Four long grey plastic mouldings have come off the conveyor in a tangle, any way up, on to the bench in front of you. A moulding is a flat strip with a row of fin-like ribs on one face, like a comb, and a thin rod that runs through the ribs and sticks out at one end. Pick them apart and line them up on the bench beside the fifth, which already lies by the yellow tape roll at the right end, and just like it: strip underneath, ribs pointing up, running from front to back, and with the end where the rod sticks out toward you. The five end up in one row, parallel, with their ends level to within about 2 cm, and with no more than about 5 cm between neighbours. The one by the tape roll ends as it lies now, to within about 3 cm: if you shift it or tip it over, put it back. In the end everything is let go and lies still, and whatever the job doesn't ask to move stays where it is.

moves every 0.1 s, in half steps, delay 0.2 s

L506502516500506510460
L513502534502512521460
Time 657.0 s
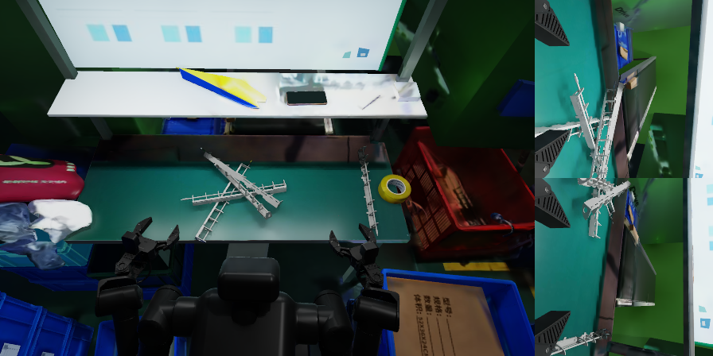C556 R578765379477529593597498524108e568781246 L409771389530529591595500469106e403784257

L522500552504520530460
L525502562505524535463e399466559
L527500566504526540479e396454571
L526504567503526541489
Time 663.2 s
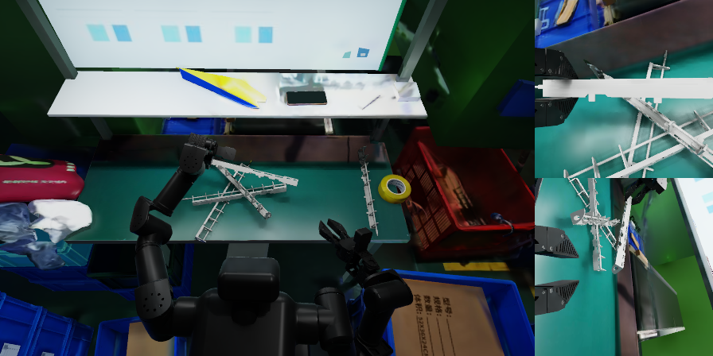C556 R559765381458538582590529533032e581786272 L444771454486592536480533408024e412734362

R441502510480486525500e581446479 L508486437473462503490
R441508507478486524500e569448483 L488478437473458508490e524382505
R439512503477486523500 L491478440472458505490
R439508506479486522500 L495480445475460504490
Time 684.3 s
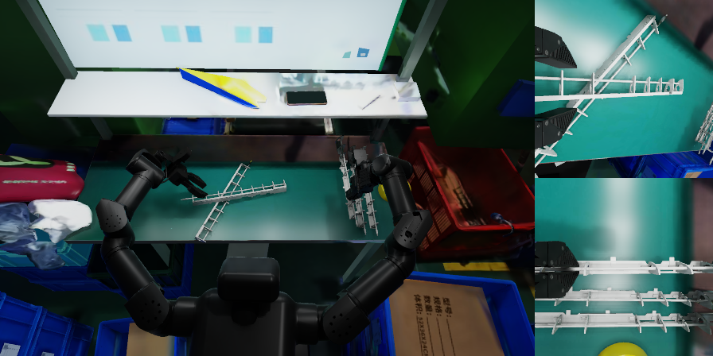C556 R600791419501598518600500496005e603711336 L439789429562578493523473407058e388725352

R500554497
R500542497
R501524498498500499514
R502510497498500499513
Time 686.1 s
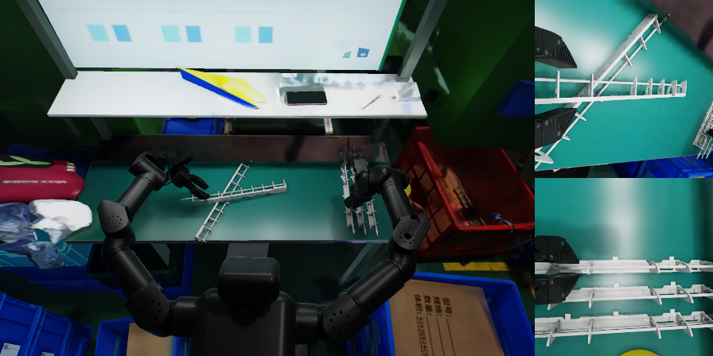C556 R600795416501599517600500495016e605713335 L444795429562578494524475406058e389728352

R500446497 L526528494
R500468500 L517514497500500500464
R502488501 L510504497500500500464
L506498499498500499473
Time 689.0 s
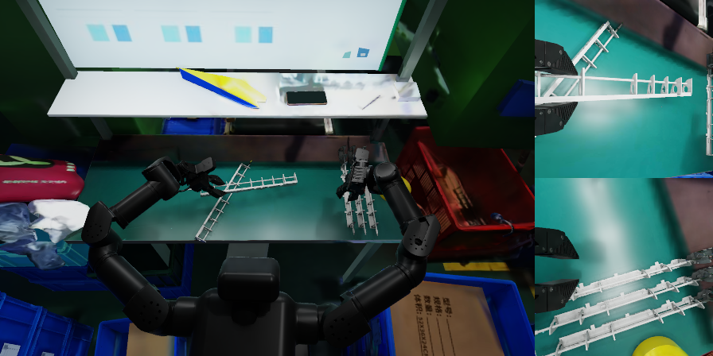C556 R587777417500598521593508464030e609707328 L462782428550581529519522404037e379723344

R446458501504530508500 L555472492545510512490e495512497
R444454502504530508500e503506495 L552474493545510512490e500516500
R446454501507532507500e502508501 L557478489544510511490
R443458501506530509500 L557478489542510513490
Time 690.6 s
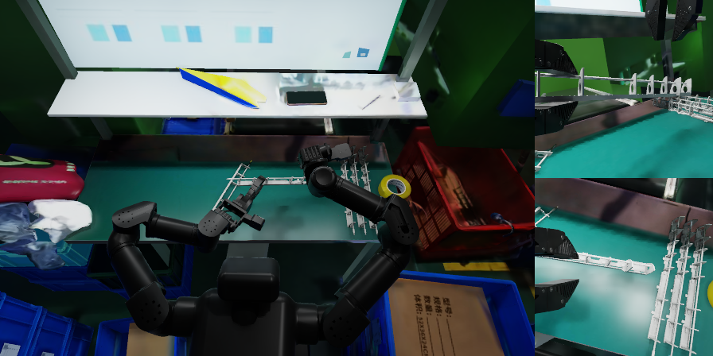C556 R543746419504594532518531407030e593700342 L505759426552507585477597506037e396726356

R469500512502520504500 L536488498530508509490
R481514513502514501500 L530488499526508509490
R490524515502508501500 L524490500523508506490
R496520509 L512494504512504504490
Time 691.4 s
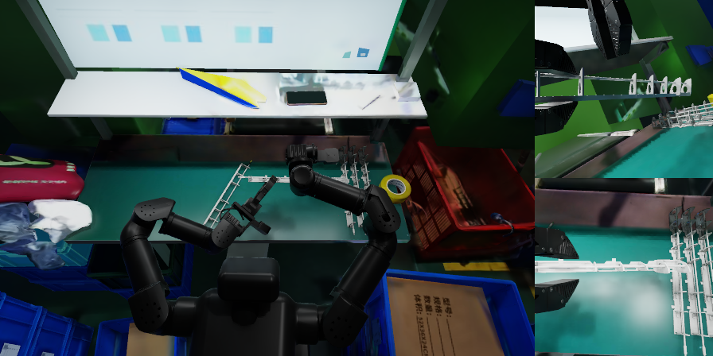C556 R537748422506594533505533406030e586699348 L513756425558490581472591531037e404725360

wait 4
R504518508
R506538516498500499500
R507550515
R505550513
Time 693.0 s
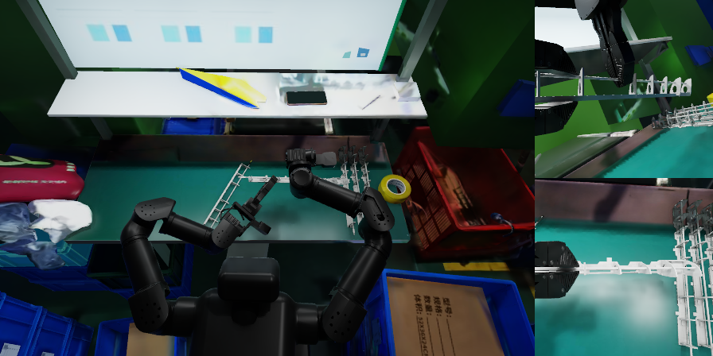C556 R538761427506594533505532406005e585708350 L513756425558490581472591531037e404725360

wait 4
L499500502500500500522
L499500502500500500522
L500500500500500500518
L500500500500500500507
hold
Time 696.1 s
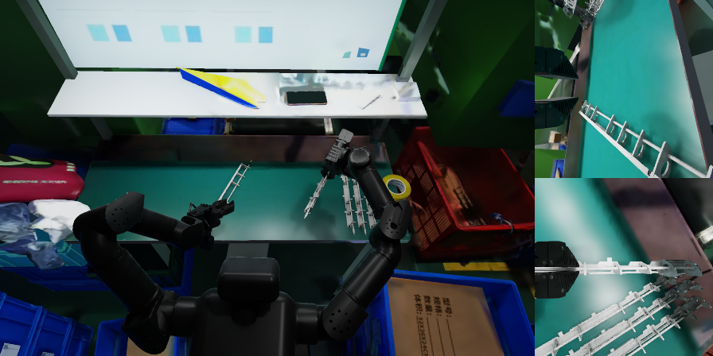C556 R577775442503595530593509464005e591712346 L463779408533564570407509535027e405667333

R565546522505456486496e462494522 L445532505496506547500e525498510
R546566515503466492496 L455536512495506541500e505516523
R536582511501474491496 L464540516496504534500
R522584501499488494496 L477544523498504523500
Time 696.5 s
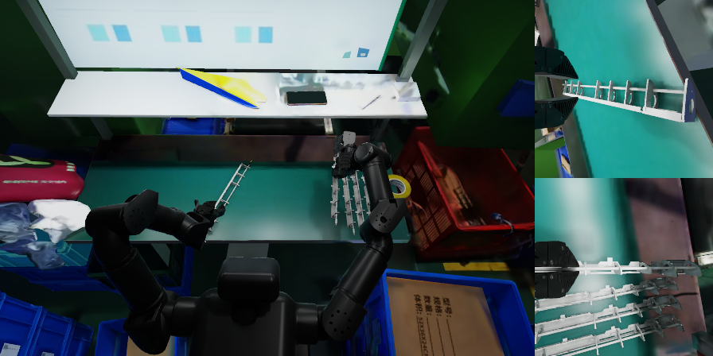C556 R587783446501594535599503490005e587712349 L453784409515572567409483539027e413665335

R506576495 L488548528498502516500e498542548
R502558494 L491532516499500509500e470540532
R501546496 L502512504
R502526497500500500514 L503502500
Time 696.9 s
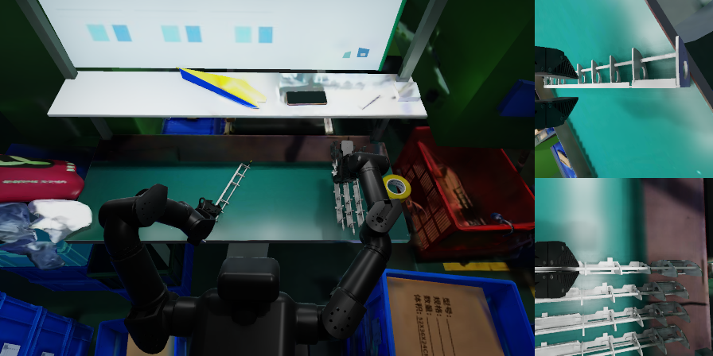C556 R589799447502594535600500495005e588717349 L449792414507574567413472540027e414670341

R502512497498500499513 Le486508502
R501504498500500500510 Le486508502
hold
hold
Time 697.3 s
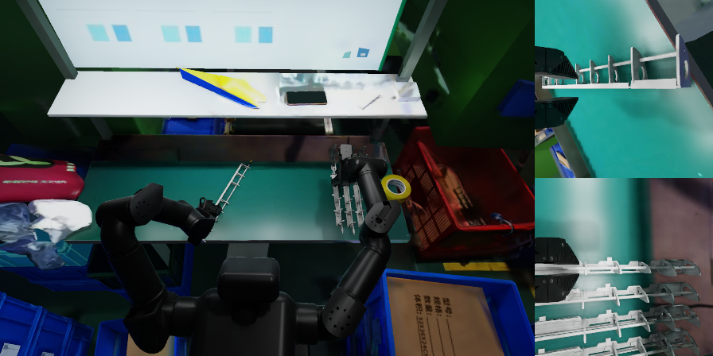C556 R590801447502594535600500495016e588718349 L449792414507574567413472540027e411672342

hold
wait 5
R499486494 L501518516
R500470490 L504536532498500499500
R500452486 L506544536e486552537
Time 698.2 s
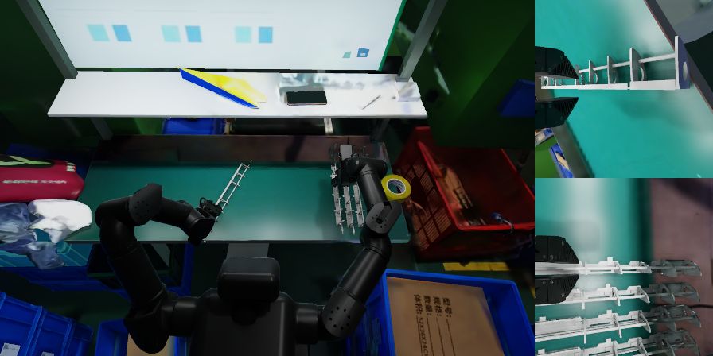C556 R590800445502594534600500495016e590717348 L450794416507574566413472540027e410675345

R499444484 L506542536e480556535
R499446484 L505536528
R498450486 L504528522
R500470493 L504514512500500500474
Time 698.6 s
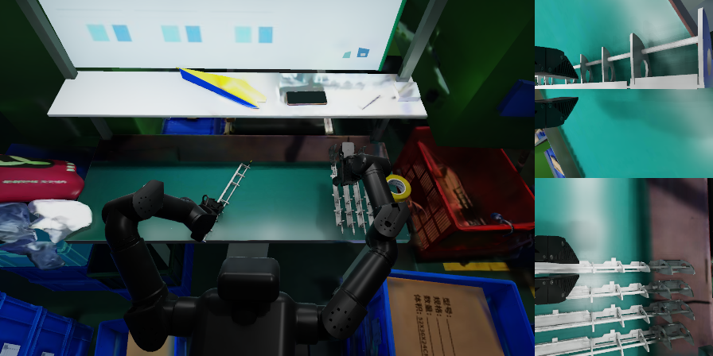C556 R590791442502594534600500495016e593715346 L450801422507575566413473540027e409682349

R500488500 L505504503500500500474e492510504
L504500501501500498483e490506500
hold
hold
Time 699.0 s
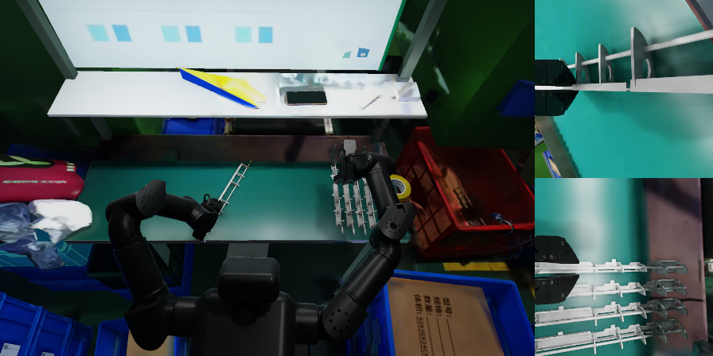C556 R590787442502594535600500495016e594713345 L450803424507575566413472540004e410685351

hold
L500482500
L500464500
L502442501
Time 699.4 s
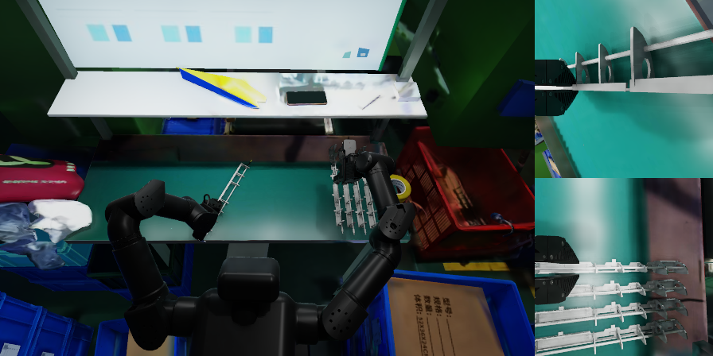C556 R589787441502594535600500495016e594713345 L450803424507575566413473540004e409683350

L504434501
L503456502e482484480
L503484502e485500494
hold
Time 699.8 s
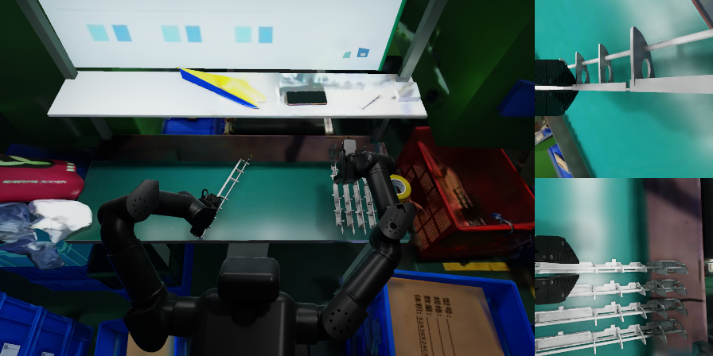C556 R590787441502594535600500495016e594713345 L450792424507574566413473540004e407679346

hold
hold
hold
R484492491502492497514 L508492499498506496497
R471482482506482492514 L518486496496512492497
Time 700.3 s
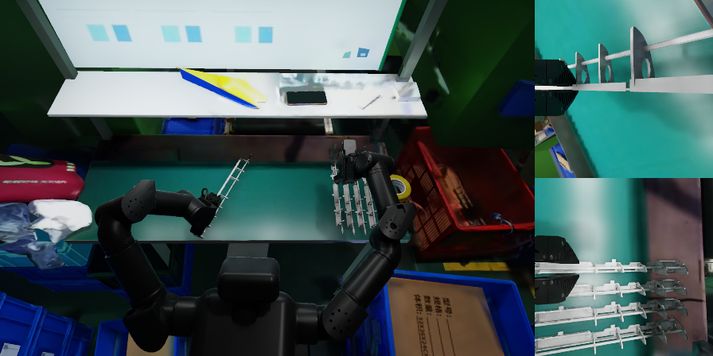C556 R590787441502594535600500495016e596713344 L451792424507575566413473540004e405679345

R454470472509470487511 L522476496494516488497
R447464465512464484500 L526472494493520485497
R437458460514460483500 L530466496494522484497
R438454456514458483500 L532466493490524483497
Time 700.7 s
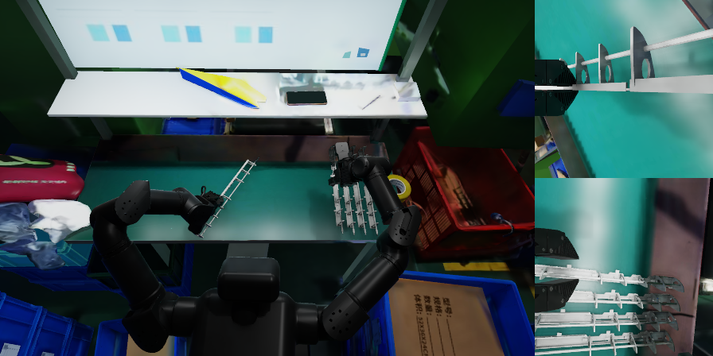C556 R581783436503592540599490514029e601713338 L456789422522577561417482552004e402677343

R436452455514458480500 L535464493490524483497
R436450455514458480500 L535462495490524483497e478504489
R435452454516458482500 L537464492487526484497e485506494
R438450453516458482500 L538462495487526484497
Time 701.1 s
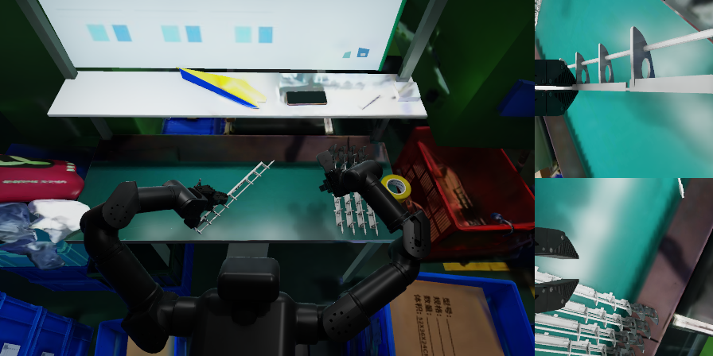C556 R567773426502586551585472544030e608710331 L465782419544577546428500570004e398677340

R436452452513458482500 L536466494486524485497
R436450455516458482500 L536466494485524487497
R438450453516458482500 L537468492484526488497
R436452452514458480500 L539468493484526488497
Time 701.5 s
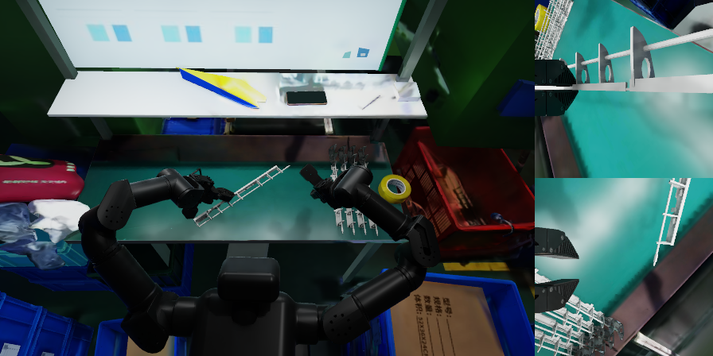C556 R556764417497581558567458561030e610708327 L472776417558576529442514580004e399677340

R436450455516458482500 L537468492483526490497
R435452454516458482500 L537468492483526490497
R436454455516458482500 L536470494483526490497
R434456458516458482500 L536472494481524492497
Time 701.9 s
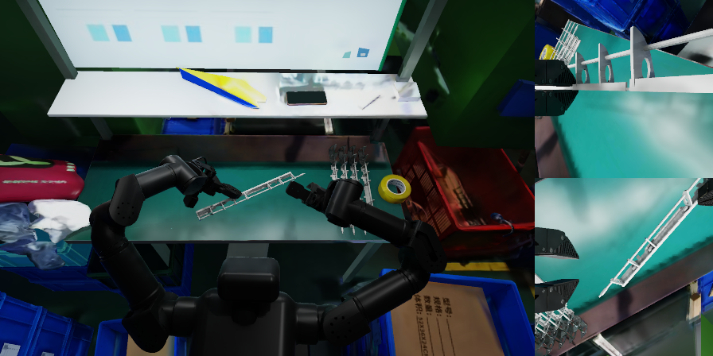C556 R541754406488576564535443574030e611704324 L481768413569572503463531588004e406679346

R436462462516460482500 L533476494483522496497
R437466465514460480500e498468489 L531476495486520495497
R443478474512466484500e496470492 L527480497486518495497e533526526
R450484481510470485500 L524482497488516496497e530530526
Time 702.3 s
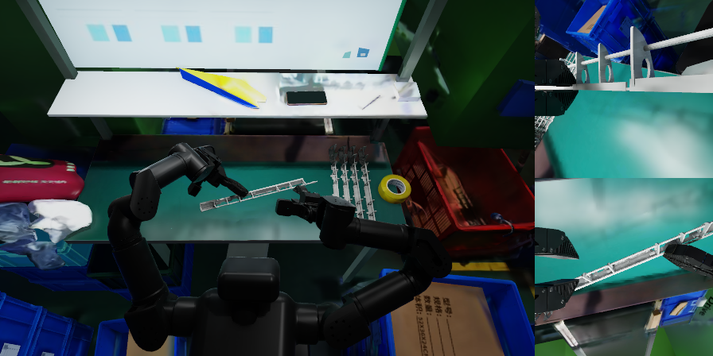C556 R529748399480572566509434574030e611701323 L486763412571569485478542588004e414682351

R458506497507478490500 L525484496490514497497
R464520513506484492500 L521486495491512499497
R480522508501492496500 L511494498496506499497
R494512498 L504500501
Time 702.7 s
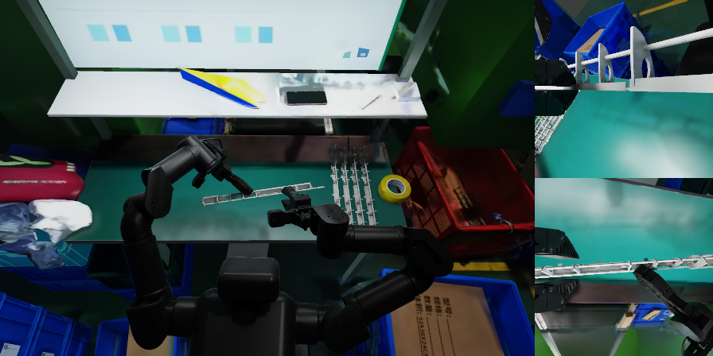C556 R520747399474569568490429569030e610698323 L491760411570566471488550586004e420686355

hold
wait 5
R494516515
R489532529
R488544531
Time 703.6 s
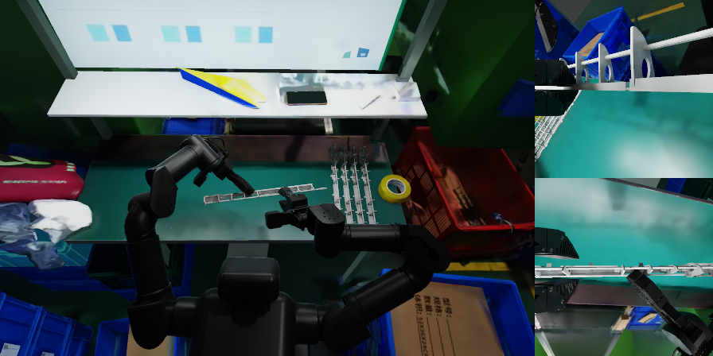C556 R519748401474569568490428569030e609698325 L491760411570566471488550586004e422686355

R488544531
R490536525
R493530520
R495516511500500500471
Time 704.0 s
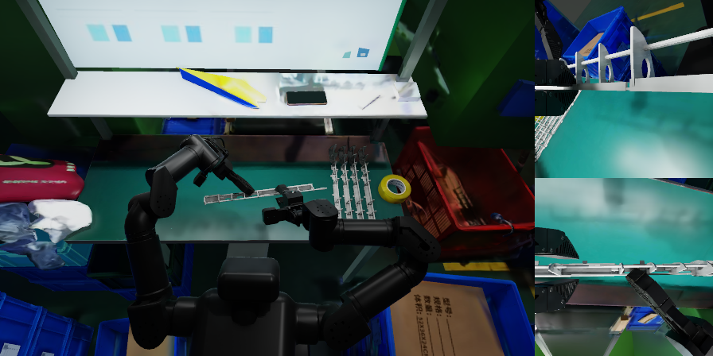C556 R517756407474569567490429570030e606700329 L491760411570566471488550586004e422686355

R500508503500500500471
R500504500500500500479
hold
hold
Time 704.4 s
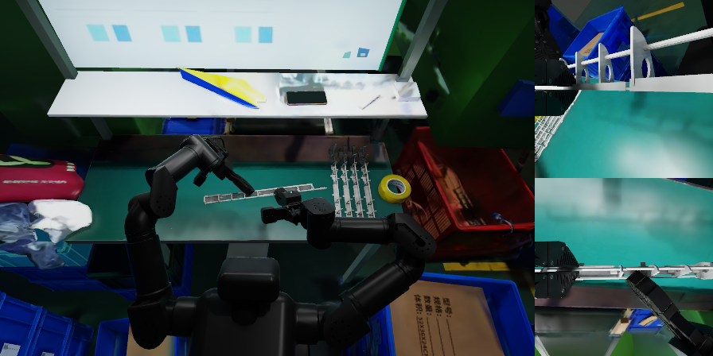C556 R516758408473569567490429570005e606701331 L491760411570566471488550586004e422686355

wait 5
L500500500500500500523
L500500500500500500523
L500500500500500500518
L500500500500500500507
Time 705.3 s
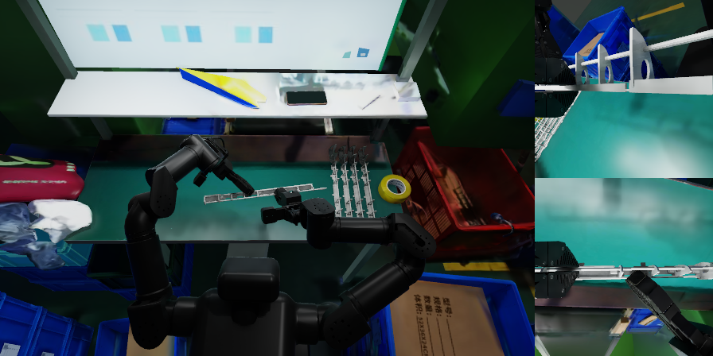C556 R516758408474569567490429569005e606701331 L491760411570566471488550586022e422686355

hold
hold
hold
hold
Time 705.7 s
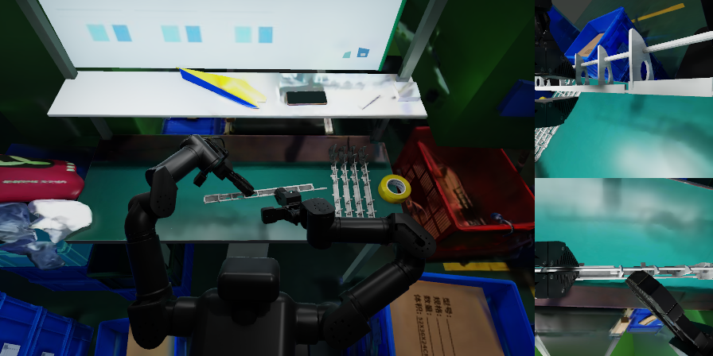C556 R516758408474569567490429569005e606701331 L491759410570565470489551585025e422686355

L485488507
L472476512
L458464521
L453456525
R514506505494510498496 L455460525e481506499
R526512509487520498496 L459466523e480508501
